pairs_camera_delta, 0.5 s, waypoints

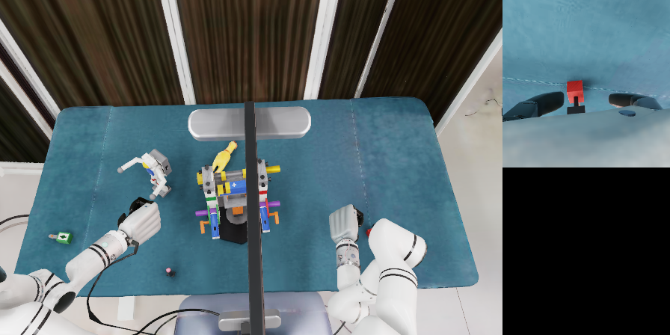R 302 180 1216, 39 28 88, -28 -87 40, 48, tips -11 92 128, -26 130 150, -24 69 86, -40 74 74, -55 78 62. L -306 120 1061, -49 -21 85, 86 -26 43, 39, tips -12 91 125, 3 126 151, 10 72 83, 28 75 80, 45 79 71. Camera 1238, -1 -49 -87

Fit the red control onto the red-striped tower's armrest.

R: position x=+53 y=+23 z=+39 rotation rx=+1.9 ry=+17.0 rz=-11.6 grip=+7 index index_x=+0 index_y=-1 index_z=+0 | L: position x=+0 y=+0 z=+0 rotation rx=-0.1 ry=-0.1 rz=+0.0 grip=+7 thumb thumb_x=+0 thumb_y=+0 thumb_z=+0 index index_x=+0 index_y=+0 index_z=+0
